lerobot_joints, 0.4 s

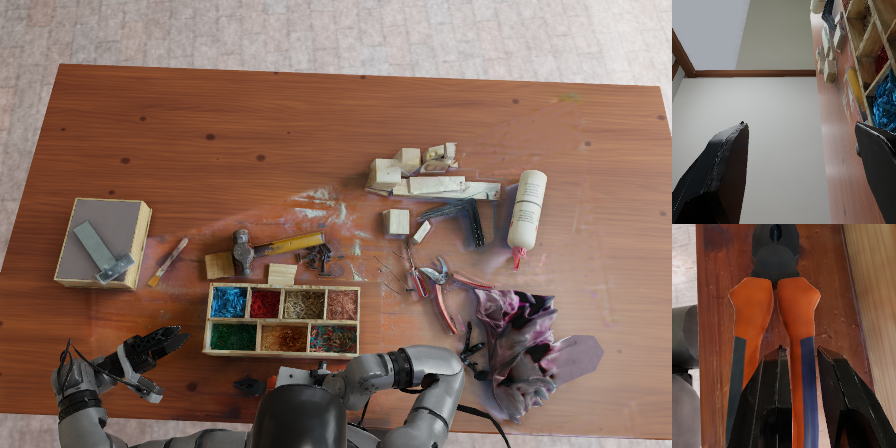R joints -58 -31 64 -43 89 63 -38, 118 56 46, 6 62 -78, 100 -10 0, 17. L joints 17 85 14 26 86 -76 89, 192 259 159, 52 -86 0, -2 -1 -100, 60. Camera 67 -22 1092, 35 1 -94, 5 -100 1
{"right_j1.pos": -57.9, "right_j2.pos": -31.4, "right_j3.pos": 63.9, "right_j4.pos": -43.1, "right_j5.pos": 88.8, "right_j6.pos": 63.5, "right_j7.pos": -38.1, "right_grip.pos": 21, "left_j1.pos": 17.1, "left_j2.pos": 85.4, "left_j3.pos": 14.2, "left_j4.pos": 25.8, "left_j5.pos": 86.3, "left_j6.pos": -75.9, "left_j7.pos": 88.9, "left_grip.pos": 75}

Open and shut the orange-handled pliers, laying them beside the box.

{"right_j1.pos": -53.6, "right_j2.pos": -31.2, "right_j3.pos": 68.8, "right_j4.pos": -42.1, "right_j5.pos": 76.2, "right_j6.pos": 61.6, "right_j7.pos": -32.0, "right_grip.pos": 0, "left_j1.pos": 17.1, "left_j2.pos": 85.4, "left_j3.pos": 14.1, "left_j4.pos": 25.8, "left_j5.pos": 86.3, "left_j6.pos": -75.8, "left_j7.pos": 89.0, "left_grip.pos": 75}
